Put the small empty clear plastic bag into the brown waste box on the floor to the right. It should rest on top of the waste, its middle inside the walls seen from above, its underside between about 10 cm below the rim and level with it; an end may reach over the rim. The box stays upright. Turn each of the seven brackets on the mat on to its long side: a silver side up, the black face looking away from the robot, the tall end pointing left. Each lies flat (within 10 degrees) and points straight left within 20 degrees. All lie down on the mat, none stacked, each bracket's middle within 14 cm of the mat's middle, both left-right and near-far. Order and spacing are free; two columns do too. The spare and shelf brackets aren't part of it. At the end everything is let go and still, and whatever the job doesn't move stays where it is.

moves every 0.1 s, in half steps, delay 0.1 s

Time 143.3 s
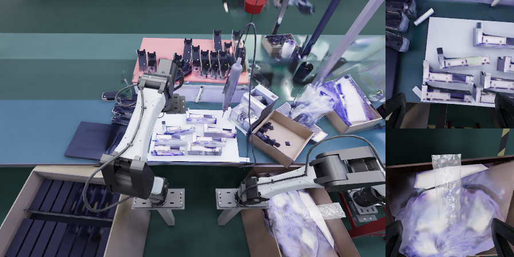C557 R661712294512599501508500400098 L477653369496592539600502506097

L512484474501510496500
L510486477501508496500
L509488482502508497500
L508488483502506497500
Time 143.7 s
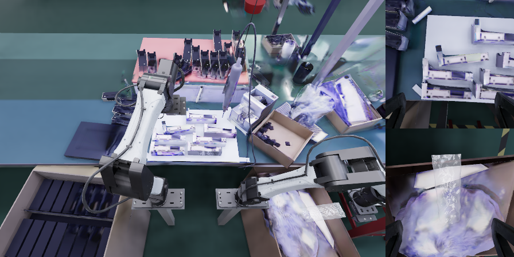C557 R661712294512599501508500400098 L477653368496592539600502504097

L508488483502506497500
L506490485501506496500
L504496491
L502500497
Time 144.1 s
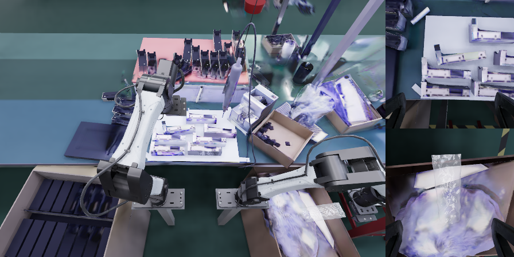C557 R661712294512599501508500400098 L478651366499592540600501501097

hold
hold
hold
hold
